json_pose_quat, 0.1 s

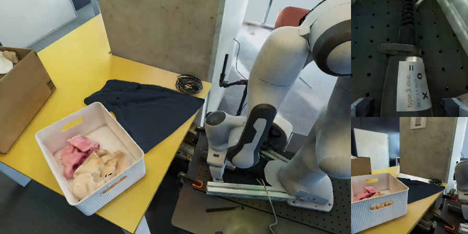R 279 20 25, -27 -2 -96, 2 100 -2, 69. Camera 312 503 841, 24 -60 -76, -93 -37 0
{"arm": {"position": [0.279, 0.020, 0.025], "rotation": [0.137, -0.009, -0.990, 0.010], "gripper": 0.069}}

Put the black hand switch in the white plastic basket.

{"arm": {"position": [0.279, 0.020, 0.024], "gripper": 0.062}}
